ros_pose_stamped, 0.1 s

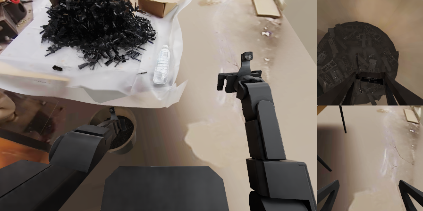R 602 -272 624, 84 -8 -54, -1 -99 13, 99. L 528 271 256, 37 9 -93, 26 -97 0, 45. Base. Camera 219 26 1066, 49 0 -87, 0 -100 0
right_pose: {position: {x: 0.6016, y: -0.2721, z: 0.6243}, orientation: {x: 0.876, y: 0.025, z: 0.477, w: 0.059}}
right_gripper: {position: 0.0993}
left_pose: {position: {x: 0.5279, y: 0.2706, z: 0.2565}, orientation: {x: -0.973, y: -0.127, z: -0.192, w: 0.023}}
left_gripper: {position: 0.0450}
base: {forward: 0.0000, left: 0.0000, turn_left: 0.000}

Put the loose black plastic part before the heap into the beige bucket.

right_pose: {position: {x: 0.6015, y: -0.2721, z: 0.6240}, orientation: {x: 0.876, y: 0.025, z: 0.477, w: 0.059}}
left_pose: {position: {x: 0.5265, y: 0.2736, z: 0.2503}, orientation: {x: -0.973, y: -0.129, z: -0.188, w: 0.024}}
left_gripper: {position: 0.0394}
base: {forward: -0.0002, left: 0.0000, turn_left: 0.000}
